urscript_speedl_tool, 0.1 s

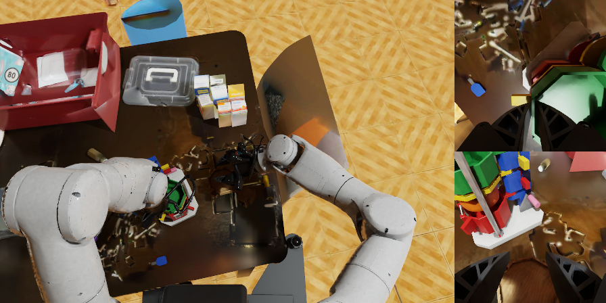R -36 1089 378, -76 65 3, 7 4 100, 43. L -205 1046 249, 0 100 1, 33 -1 95, 12. Camera 1194, -1 92 38, 100 1 0

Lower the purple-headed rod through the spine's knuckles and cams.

speedl(in_tool([0.000, 0.000, 0.000, 0.00, 0.00, 0.00]), a=5) # right
rq_move(134) # right
speedl(in_tool([0.003, 0.002, -0.110, 0.00, 0.00, 0.00]), a=5) # left
rq_move(204) # left
